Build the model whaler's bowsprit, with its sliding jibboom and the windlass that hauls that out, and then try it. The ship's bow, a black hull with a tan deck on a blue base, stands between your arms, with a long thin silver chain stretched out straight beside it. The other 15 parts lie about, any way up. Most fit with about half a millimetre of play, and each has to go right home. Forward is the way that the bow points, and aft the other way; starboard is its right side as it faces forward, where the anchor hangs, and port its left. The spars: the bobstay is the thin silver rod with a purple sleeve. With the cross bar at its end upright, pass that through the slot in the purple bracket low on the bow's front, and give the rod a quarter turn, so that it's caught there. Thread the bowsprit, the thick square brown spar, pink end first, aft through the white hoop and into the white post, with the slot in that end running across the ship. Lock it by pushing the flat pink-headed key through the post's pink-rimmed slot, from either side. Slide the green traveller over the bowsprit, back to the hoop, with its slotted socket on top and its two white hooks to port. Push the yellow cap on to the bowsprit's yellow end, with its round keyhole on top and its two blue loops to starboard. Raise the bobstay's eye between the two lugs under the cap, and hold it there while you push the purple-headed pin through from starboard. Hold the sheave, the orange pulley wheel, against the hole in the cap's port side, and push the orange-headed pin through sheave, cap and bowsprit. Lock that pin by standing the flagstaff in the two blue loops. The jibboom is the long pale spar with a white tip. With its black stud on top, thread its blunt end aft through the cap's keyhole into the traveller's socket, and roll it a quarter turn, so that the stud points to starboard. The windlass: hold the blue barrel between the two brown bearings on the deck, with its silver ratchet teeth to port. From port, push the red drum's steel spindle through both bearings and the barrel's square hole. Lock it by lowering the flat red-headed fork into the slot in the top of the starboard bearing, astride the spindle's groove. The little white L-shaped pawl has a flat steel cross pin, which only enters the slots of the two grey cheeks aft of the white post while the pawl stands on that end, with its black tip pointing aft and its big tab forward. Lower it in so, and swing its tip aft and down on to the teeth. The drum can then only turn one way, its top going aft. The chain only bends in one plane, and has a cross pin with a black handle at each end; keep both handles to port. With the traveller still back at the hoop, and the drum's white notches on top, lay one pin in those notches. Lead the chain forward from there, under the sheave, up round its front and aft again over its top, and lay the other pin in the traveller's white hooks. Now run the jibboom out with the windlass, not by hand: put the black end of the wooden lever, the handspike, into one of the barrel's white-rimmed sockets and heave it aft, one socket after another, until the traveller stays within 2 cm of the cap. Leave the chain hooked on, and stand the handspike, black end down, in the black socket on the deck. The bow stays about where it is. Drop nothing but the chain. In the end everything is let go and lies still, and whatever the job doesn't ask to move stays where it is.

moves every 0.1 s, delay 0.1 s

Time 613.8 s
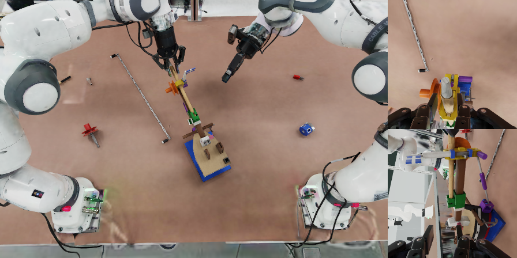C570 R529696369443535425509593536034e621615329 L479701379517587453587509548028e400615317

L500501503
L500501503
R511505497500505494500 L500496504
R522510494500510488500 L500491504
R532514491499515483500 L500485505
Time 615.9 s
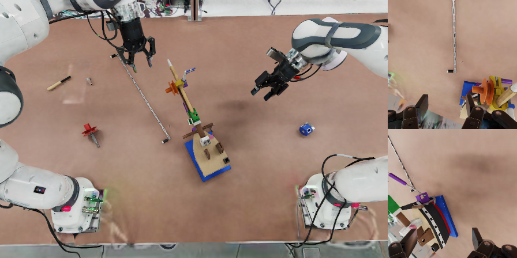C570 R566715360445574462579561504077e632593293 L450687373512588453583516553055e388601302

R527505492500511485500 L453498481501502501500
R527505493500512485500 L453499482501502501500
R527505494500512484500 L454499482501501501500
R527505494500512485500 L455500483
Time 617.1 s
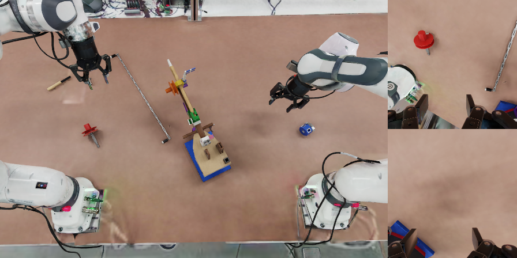C570 R589725353469592477593523470077e634591276 L409694358507588453579524556055e379592281

R526504497501512485500 L467526489
R526504497501512485500 L469529490501502500500
R526504497501512485500 L471531491501502500500
R525504497502512485500 L472531492501501501500
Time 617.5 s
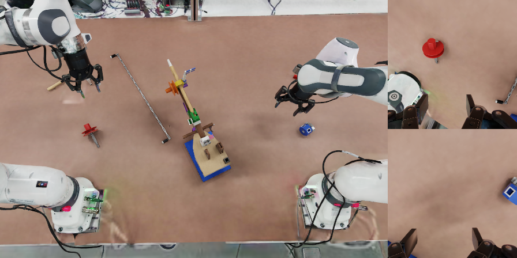C570 R597728351480596479590510459077e634591274 L398703354505588453578526557055e378592279

R525503497502512485500 L474533493
R525503497502512484500 L475534494501501501500
R525503498502511485500 L476535495
R526503498502511485500 L476537496501501501500
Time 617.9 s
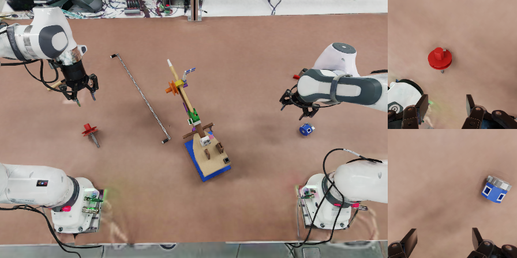C570 R606732348492598480584496446077e633591272 L389715349502589454576528559055e377592279

R526504499502512485500 L476539497
R526504499502512485500 L476540498499501501500
R525504499502512485500 L477539499
R523503500502510486500 L479536501499501500500
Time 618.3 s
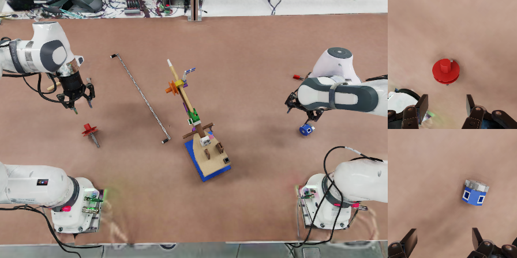C570 R614735346504598480575484436077e631591272 L382726346500589455574530560055e376592281

R520502501502509487500 L482532503
R517501503502508489500 L485527503499501500500
R511500505502505492500 L490518505
R510500505502505492500 L495511506
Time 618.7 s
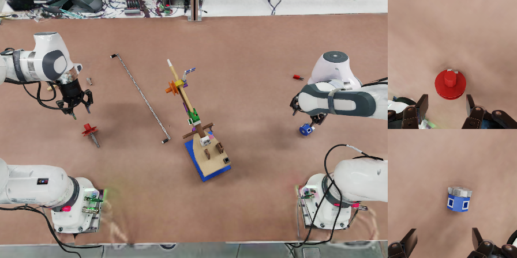C570 R620737344512597480567477430077e630591272 L377734344500589455573531561055e376593285

R510501505502505492500 L498506508
R510502505501505492500 L498503508
R509502505501504493500 L498503508
R508502505501504493500 L499503508
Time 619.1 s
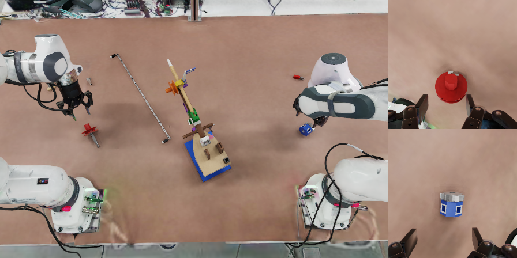C570 R623737344517597480562474426077e630591272 L376735344500589455573531560055e375594287

R507503505500504493500 L499503508
R507503505500504493500 L499502507
R504503506500503495500 L499502506
R501502507500502496500 L499501503
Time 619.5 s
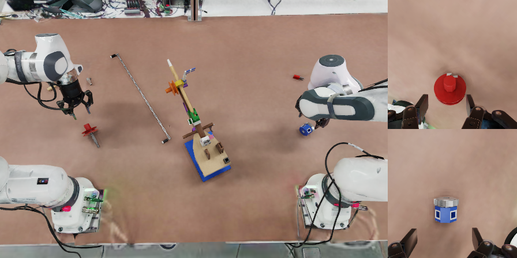C570 R626738343520596480558472424077e629591272 L376736345500589455574531560055e375594288

R499501507
R498500508
R498500508 L500498499
R498500508 L500497498
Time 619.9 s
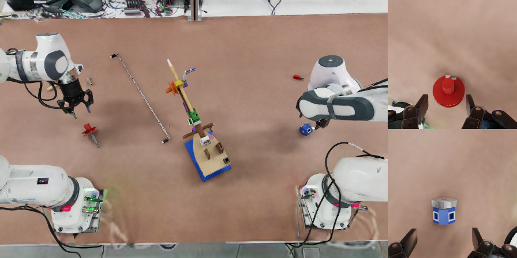C570 R627738343521596480556471423077e629591273 L376736346500589454575531559055e375595289

R497500508 L500497498
R496500508 L500497498
R497499507 L500497498
R498500504 L500497498
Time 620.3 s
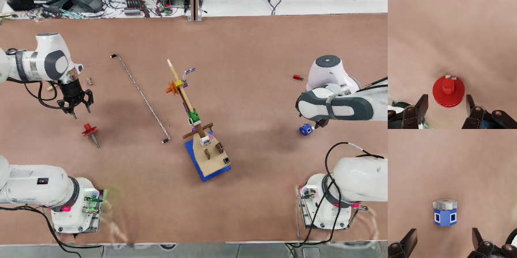C570 R626738344523595480556470423077e629591274 L376736346500589454575531559055e375595289

L500497498
L500497499
R501499499 L500498499
R501498499 L500498499
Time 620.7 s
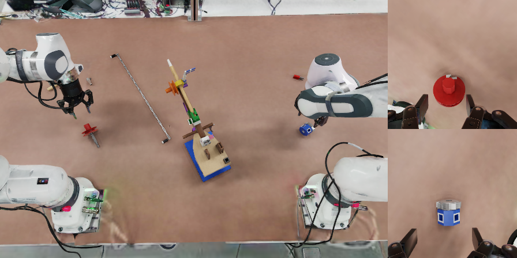C570 R626739345522595480556470423077e629591276 L376736346500589454575531559055e375595289

R501498499 L500498499
R501498499 L500498499
R501498499
R501498499
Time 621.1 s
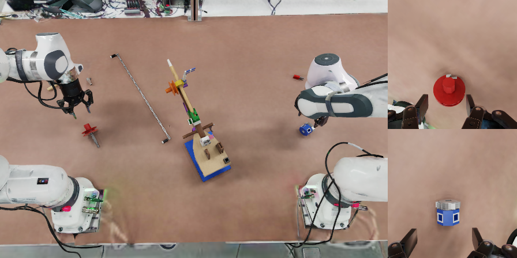C570 R626739345523595479556470423077e629591276 L376736346500589454575531559055e375594289

R501498500
hold
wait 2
R504512496
R507524494
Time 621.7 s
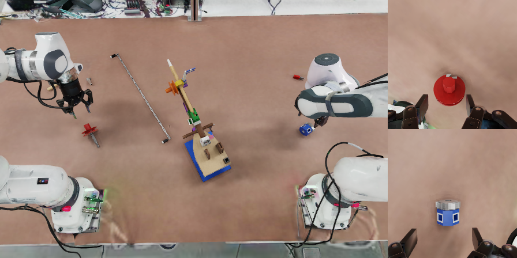C570 R626739345523595479556470423077e630591277 L376735346500589454575531559055e375594289

R508532492
R506538490
R503538490499501503500
R500534491499501503500
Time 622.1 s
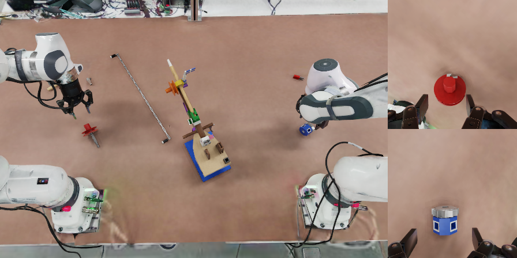C570 R629744344525595481556469423077e630592280 L376736346500589454575531559055e375594289

R498525494499501503500
R497522494499501503500
R497519495
R498518496
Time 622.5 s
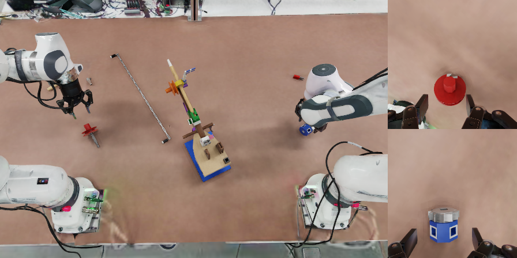C570 R630750342525595479555469423077e632592287 L376735346500589454575531559055e375594289

R497516496
R497517495
R497518495
R497517495
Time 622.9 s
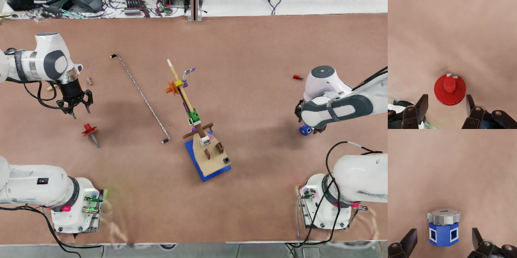C570 R631752342525595479555468423077e633593291 L376735346500589454575531559055e375594289

R497517495500500503500
R497515495500500503500
R497512495500501503500
R496511495500501503500
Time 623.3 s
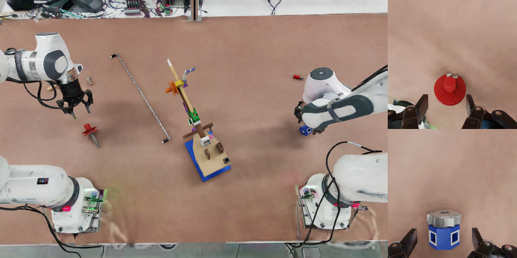C570 R631754342525595479556468423077e633593293 L376735346500589454575531559055e375594289

R496510496500501503500
R496509496500501503500
R496509496500501503500
R497509496
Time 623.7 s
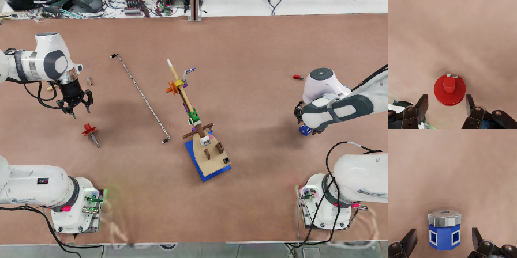C570 R631754342524595479556469423077e634593293 L376736346500589454575531559055e375594289

R499507496
R500504497
hold
hold
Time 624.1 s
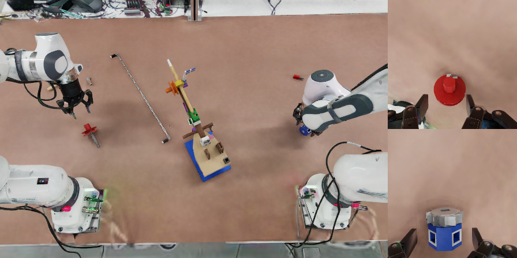C570 R630757341522595478556470423077e634594296 L376736346500589454575531559055e375594289

R501498501
R501498501
R501498501
R501498501
R501498501
R501498501
R501498501
R501498501
R501498501501500500460
R501498501501499500460
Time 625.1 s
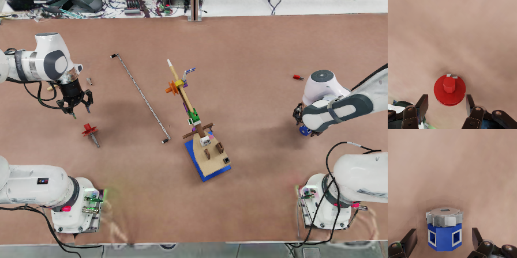C570 R630757341522595479556470423076e635594296 L376736346500589454575531559055e375594289

R501498500501500500460
R501498500500500499460
R501498499500500499460
R501498499500500500460
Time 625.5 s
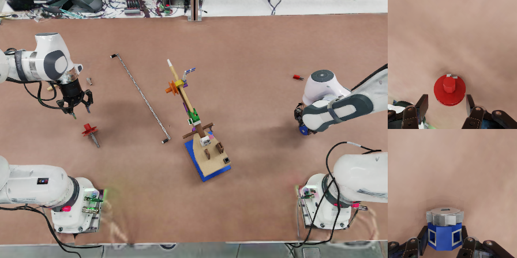C570 R630757341522595479556470423046e635594296 L376736346500589454575531559055e375594289

R501498499500500500460
R501498499
hold
hold
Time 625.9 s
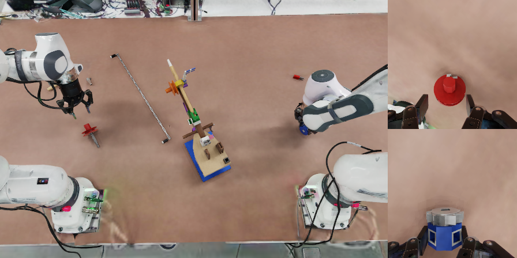C570 R630756341522595479556470422046e634594295 L376736346500589454575531559055e375594289

hold
hold
hold
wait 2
R499485499499498500490
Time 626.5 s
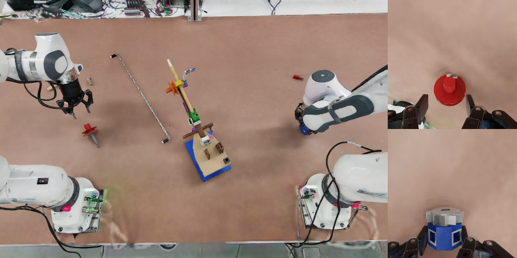C570 R631756341522595480556470422046e634593294 L376736346500589454575531559055e375594289

R499469499499496500490
R499455500500488499490
R498446502502480497490
R497442501504475496490
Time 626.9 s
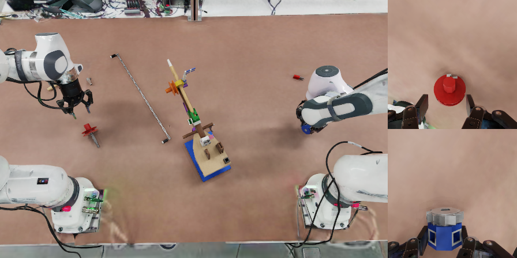C570 R630750341521595477560469426046e632592286 L376736346500589454575531559055e375594289

R497443498504473496490
R496445496503473497490
R496447495502473498490
R494449496502473499490
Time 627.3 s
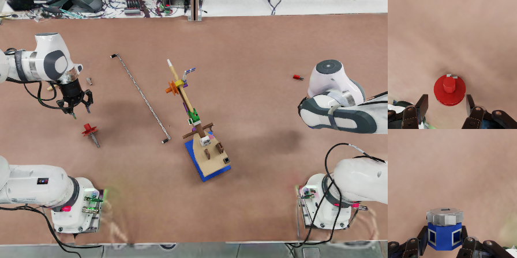C570 R629733341529595486577468445046e629593262 L376736346500589454575531559055e375594289

R492450496502474499490
R488451495502474499490
R485452494501474499490
R481454493501473500490
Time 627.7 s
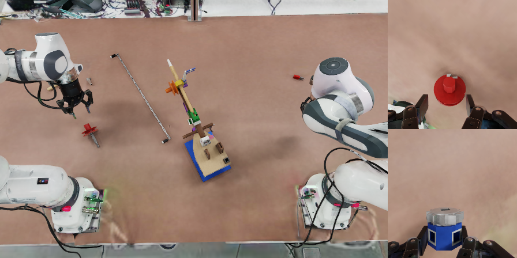C570 R627719339534594495589467467046e633598241 L376736346500589454575531559055e375594289

R478455492501473500490
R473457491501473500490
R469459490501474500490
R464462488501474500490
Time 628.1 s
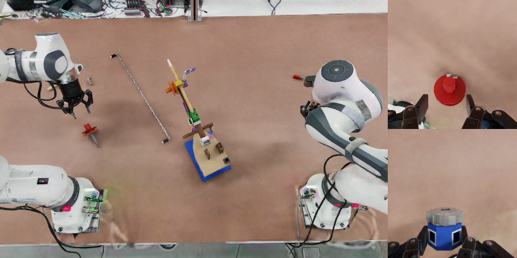C570 R621707336534594505594466493046e642605228 L376736346500589454575531559055e375594289

R460464488501474500490
R457469487500474499490
R455472486500473499490
R453477485500473498490
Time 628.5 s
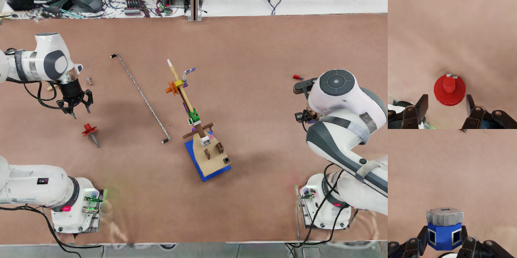C570 R610699331531594515592466519046e653611222 L376736346500589454575531559055e375594289

R452480485500474498490
R451484484501474498490
R451486483500474498490e518492517
R449489484500473498490e515489520
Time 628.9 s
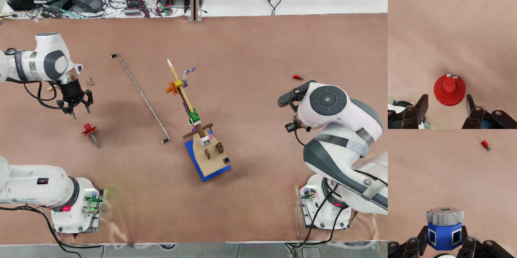C570 R596695324527593524582464546046e662612223 L376736346500589454575531559055e375594289

R447491484500473498490
R445493484500473499490
R443495484499473498490
R441497484499473498490
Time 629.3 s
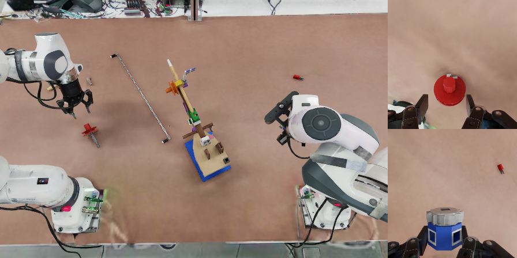C570 R586694319521592532568462563046e667612226 L376736346500589454575531559055e375594289

R440498483498474498490
R439499482497474498490
R438500481497473498490
R438500481497473497490
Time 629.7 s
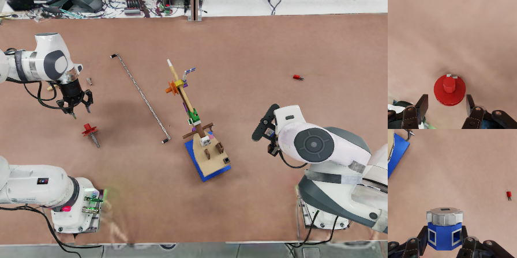C570 R571693313512592538545461580046e668609231 L376736346500589454575531559055e375594289

R438501481497473497490
R438501481498473497490
R438502481498473497490
R438503481499473497490
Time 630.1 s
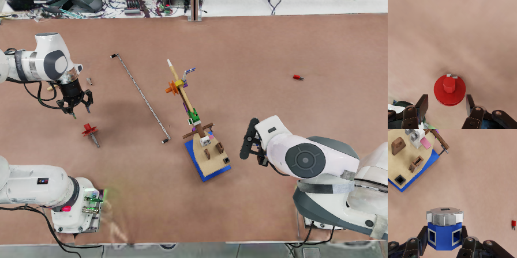C570 R559694307504592539524461589046e666605236 L376736346500589454575531559055e375594289

R438504482499473497490
R438507482499473497490
R438510482499472497490
R442518483499472497490
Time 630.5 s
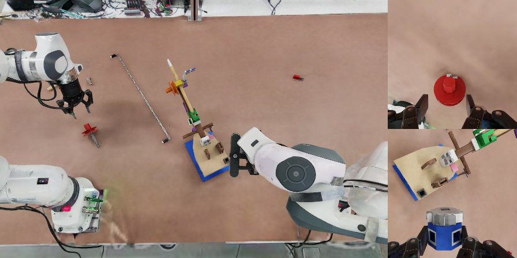C570 R546695301494592540499460592046e661600242 L376736346500589454575531559055e375594289

R446526484499472497490
R454536491498473497490
R461540496498474497490
R471535499498480497490
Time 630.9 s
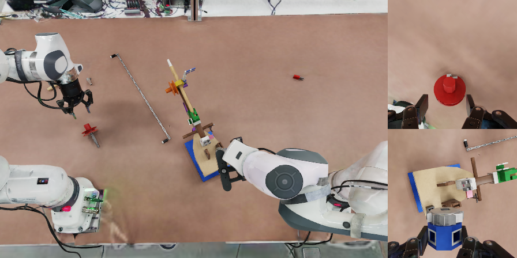C570 R535701297486591538473460587046e653596248 L376736346500589454575531559055e375594289

R477532506498487498490
R480526511498491499490
R481522513499493500490
R483519512499495500490
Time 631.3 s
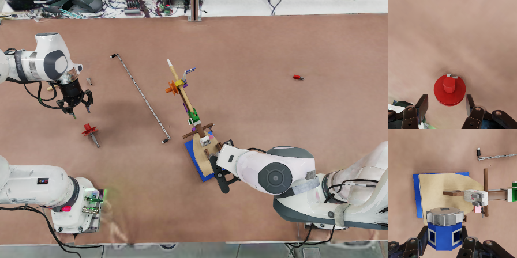C570 R531710298483592535460461583046e644593254 L376736346500589454575531559055e375594289

R484517509499496500490
R484516506498497500490
R484514504498497501490
R484514504499497501490
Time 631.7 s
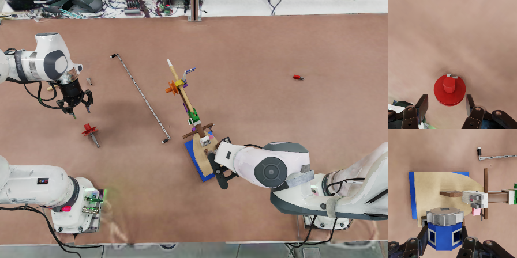C570 R530713301483592535458461582046e641593256 L376736346500589454575531559055e375594289

R484514504
R484514504
R485512501
R485510499
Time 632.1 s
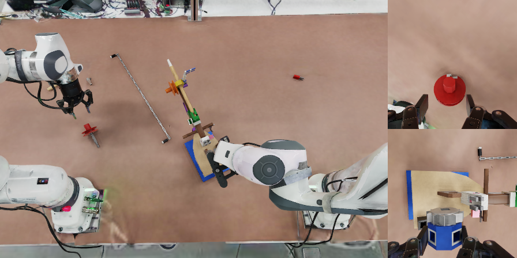C570 R529715303482592535456461581046e638592258 L376736346500589454575531559055e375594289

R485508498
R485506497
R485505498
R485505498
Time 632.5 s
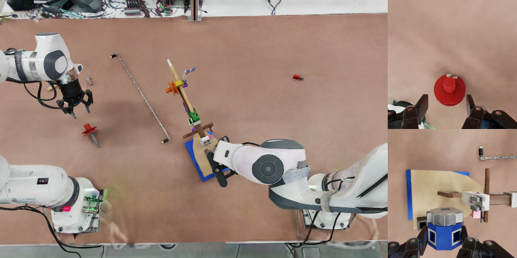C570 R529716303482592535456461581046e637592258 L376736346500589454575531559055e375594289

R487505498
R490505498
R493504499
R496502499
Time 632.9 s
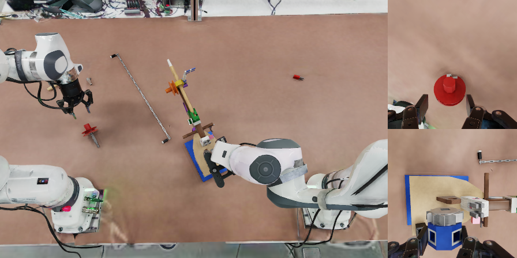C570 R526717302481592534457461581046e635592260 L376736346500589454575531559055e375594289

hold
hold
R502498500
R503498500
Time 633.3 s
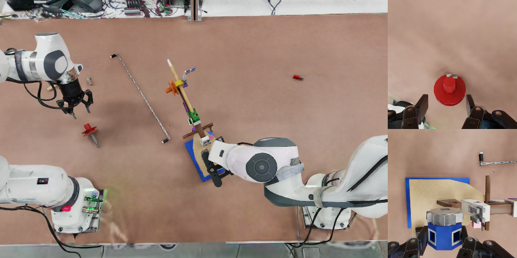C570 R525717302481593533456462582046e633592262 L376736346500589454575531559055e375594289

R503498501
R503498501
R503498501
R503498501
R503498501
R503500503
R503503505500500501490
R504505506
R504508507499499502490
R503510507
R503512507498498502490
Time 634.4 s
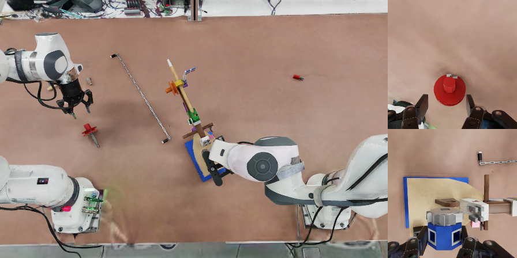C570 R525718303480592533456461581046e633592262 L376736346500589454575531559055e375594289

R502510504
R501511503
R501512504
R501513504
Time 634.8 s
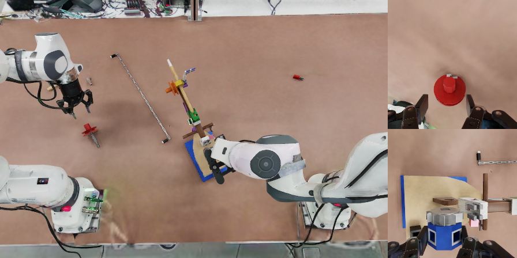C570 R525719305478592533456460581046e632592262 L376736346500589454575531559055e375594289

R501513504
R502512502
R502511501497500499490
R502511501
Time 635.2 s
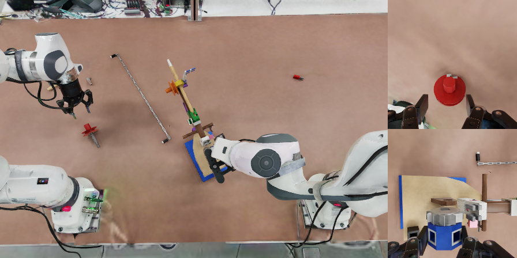C570 R525719306477592533456460580046e632592263 L376736346500589454575531559055e375594289

R502511501
R502510501
R502508501
R502505501
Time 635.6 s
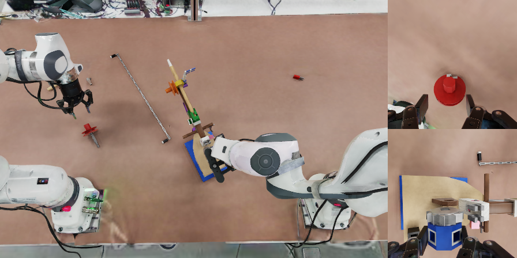C570 R525721306477592531456461581046e631592264 L376736346500589454575531559055e375594289

R502502501
R502500502
R502499502
R502499502
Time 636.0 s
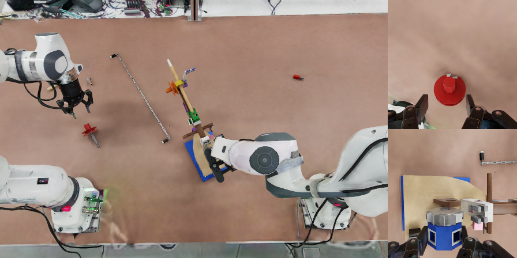C570 R525722306478593530456463582046e630592265 L376736346500589454575531559055e375594289

R502499502
R502499502
R502499502
R502499502
R502499502
R502499502
R502499502
R502500502501501499490
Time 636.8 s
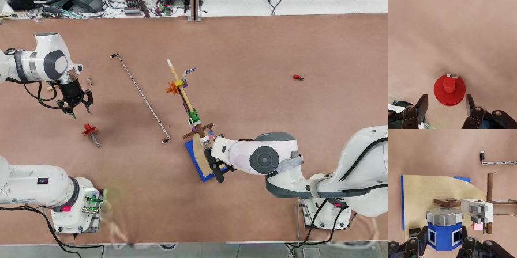C570 R525722306478593530455463581046e630592266 L376736346500589454575531559055e375594289

R501501504
R501503505
R500505506
R500506507
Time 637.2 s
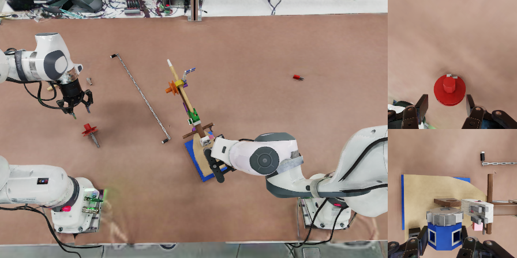C570 R525722306478592531454462580046e629592266 L376736346500589454574531559055e375594289

R499508508
R499509509
R499510509
R498511508
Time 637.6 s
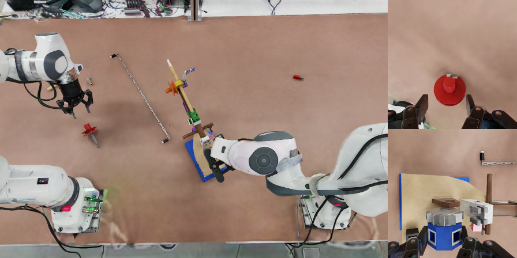C570 R525723307478592532454462580046e628592267 L376736346500589454574531559055e375594289

R499509506
R499507504
R499506502
R500505502
